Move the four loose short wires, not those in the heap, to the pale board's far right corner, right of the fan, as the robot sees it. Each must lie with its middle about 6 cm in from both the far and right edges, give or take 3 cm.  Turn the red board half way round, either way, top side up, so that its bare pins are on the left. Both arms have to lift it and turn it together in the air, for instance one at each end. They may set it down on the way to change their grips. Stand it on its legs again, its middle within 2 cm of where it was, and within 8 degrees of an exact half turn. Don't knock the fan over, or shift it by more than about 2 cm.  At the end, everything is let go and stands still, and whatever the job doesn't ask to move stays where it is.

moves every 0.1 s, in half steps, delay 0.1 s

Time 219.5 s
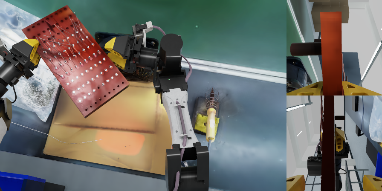C571 R474700354402500521498600494052 L428699362558503582501400503013

hold
R491500508500498500500
R482496513500494500500
R468494517500490500500
R462494516500486500500
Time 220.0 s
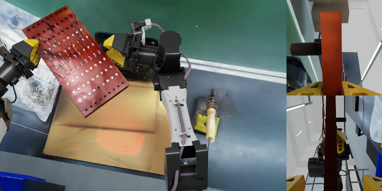C571 R473700356402500520498600494052 L428699362558503582501400503013

R458494515500484500500
R460496513502484502500
R461498512502486502500
R461502510500486500500
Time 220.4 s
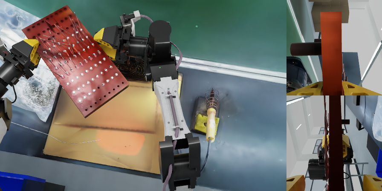C571 R466698360401499514499600494052 L428699362558503582501400503013

R465504510498486500500
R467502507502486500500
R471504507500488500500
R475504506502490500500
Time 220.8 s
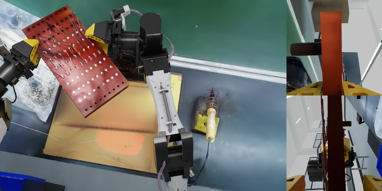C571 R460698362400500508499600492052 L428699362558503582501400503013

R484502503502492502483
R492502499504494501483
R497502496502496500491
R499502496
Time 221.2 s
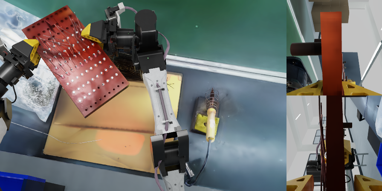C571 R458699363400499505499600493035 L428699362558503582501400503013

R499502496
R499504496
R500504498502498500474
R500504498500498500474
